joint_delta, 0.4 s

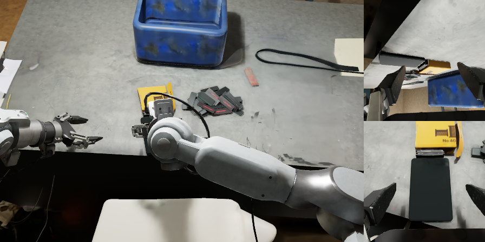R joints 8 68 -52 87 115 -26 65, 639 36 78, 60 12 -79, 19 -98 0, 99. L joints -48 -40 114 -82 90 -3 -25, 623 220 86, 47 -58 -66, 77 63 0, 74. Camera 145 1 850, 55 -5 -83, -3 -100 4

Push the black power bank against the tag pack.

R530497480502522513499501 L500500500500500500500501
